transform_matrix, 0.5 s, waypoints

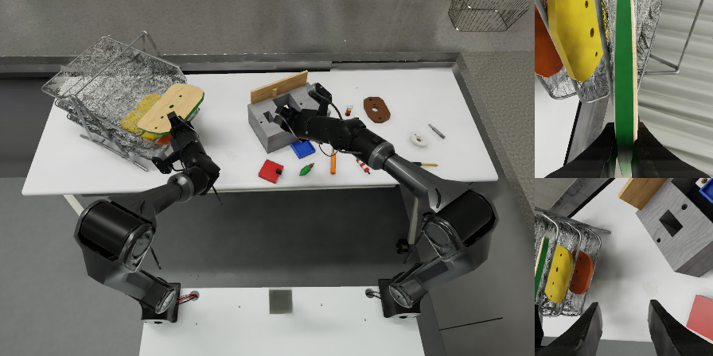R 384 -15 236, 60 54 -59, -5 -71 -71, 33. L 405 255 215, 89 38 -24, 15 25 96, 12. Camera -141 47 895, 49 -2 -87, -3 -100 1
right matrix: 0.797 -0.049 0.602 0.384 -0.453 -0.707 0.543 -0.015 0.399 -0.706 -0.586 0.236; gripper: 0.033
left matrix: -0.425 0.146 0.893 0.405 0.889 0.249 0.383 0.255 -0.167 0.957 -0.235 0.215; gripper: 0.012

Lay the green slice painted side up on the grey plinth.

right matrix: 0.820 -0.146 0.553 0.412 -0.542 -0.507 0.670 0.051 0.183 -0.850 -0.495 0.248; gripper: 0.034
left matrix: -0.404 0.135 0.905 0.399 0.901 0.227 0.369 0.201 -0.156 0.964 -0.214 0.216; gripper: 0.000
